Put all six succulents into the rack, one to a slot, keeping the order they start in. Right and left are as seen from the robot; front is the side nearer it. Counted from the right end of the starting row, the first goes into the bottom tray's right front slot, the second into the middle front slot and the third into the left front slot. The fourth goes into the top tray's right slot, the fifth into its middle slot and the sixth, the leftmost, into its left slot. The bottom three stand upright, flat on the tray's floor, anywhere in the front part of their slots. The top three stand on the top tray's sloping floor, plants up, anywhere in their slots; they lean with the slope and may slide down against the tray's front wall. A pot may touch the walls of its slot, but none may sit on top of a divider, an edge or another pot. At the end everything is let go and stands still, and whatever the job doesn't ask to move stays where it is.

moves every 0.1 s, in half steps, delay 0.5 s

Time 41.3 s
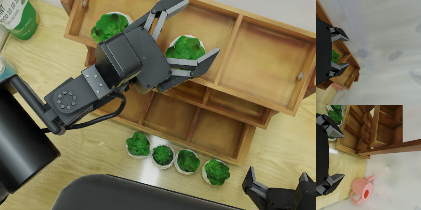C577 R560689263508559580599503488107e540625140 L513610309583508555553520417074e409649240

L502500492497504498500e502502492
L511500469493514489500e504506465
L515496442490526478500e507508428
L509498424485532470500e510506395
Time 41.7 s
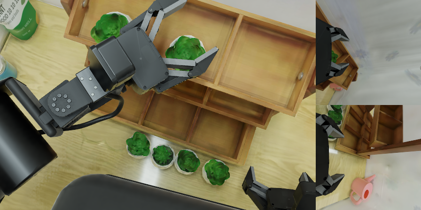C577 R560689263508559580599503488107e540625140 L512608309583505555553521418074e408649239

L494496418484534468500e512496375
L479494416488532468500e512484366
L466496423494524471500e510472370
L458500432495518476500e511464381
L461506448497512482500e510466407
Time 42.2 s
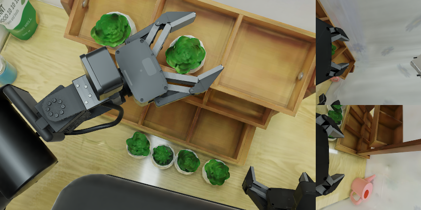C577 R560689263508559580599503488107e540625140 L515606302590499545544515411074e408650233

L473506471499506490500e506476441
L489508491e504490477
hold
hold
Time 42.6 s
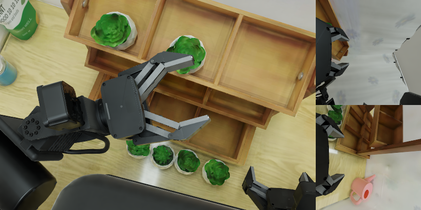C577 R560689263508559580599503488107e540625140 L511603282595478520521502402074e411647207

hold
hold
L499540513493494508500e492494493
L493652540478480534500e472478481
